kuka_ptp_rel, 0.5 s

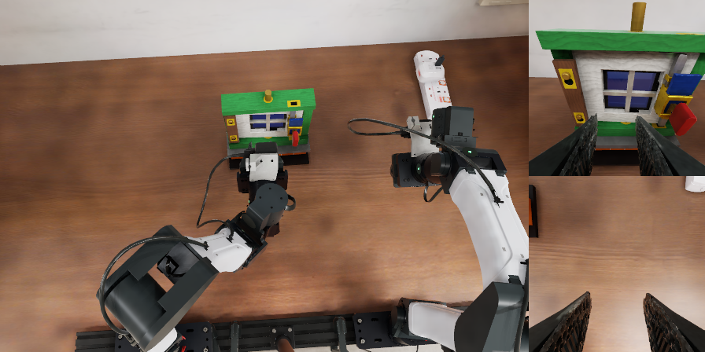R joints -9 82 59 -47 -4 -9, 316 -287 142, 35 1 -94, 1 -100 -1, 53. L joints -47 105 38 54 -45 -8, 380 24 160, 99 -1 -16, -1 -100 0, 38. Camera 27 34 909, 36 -2 -93, -6 -100 -1

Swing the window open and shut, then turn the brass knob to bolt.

R: GRIP(53.7)
L: PTP_REL {A1 -9.52, A2 3.54, A3 6.49, A4 -4.82, A5 -9.26, A6 -3.45}
L: GRIP(38.2)
